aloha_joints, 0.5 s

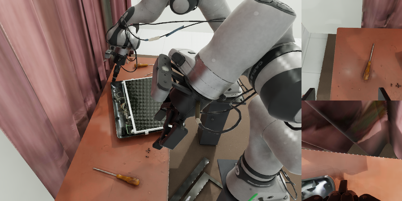R joints 11 39 -22 -112 73 143 -71, 643 -364 32, 31 34 -89, 10 -94 -33, 0. L joints 9 -64 4 -163 -1 128 12, 351 368 413, 49 2 -87, 0 -100 -3, 89. Camera 349 691 811, 4 -74 -67, -100 -5 0
[0.157, -1.112, 0.061, -2.837, -0.025, 2.235, 0.207, 1.00, 0.190, 0.683, -0.381, -1.948, 1.278, 2.500, -1.241, 0.00]

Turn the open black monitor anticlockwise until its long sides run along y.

[0.157, -1.112, 0.061, -2.837, -0.025, 2.235, 0.207, 1.00, 0.215, 0.690, -0.336, -1.939, 1.308, 2.518, -1.242, 0.00]
